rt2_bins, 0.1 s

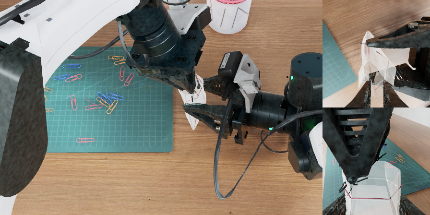R 368 -16 70, 32 93 -19, 94 -33 -3, 48. L 366 3 114, -9 -36 -93, -32 -87 37, 14. Camera -22 7 715, 50 5 -87, 4 -100 -3

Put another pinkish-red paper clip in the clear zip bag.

0 128 128 128 128 128 128 138 128 134 136 130 123 114 195
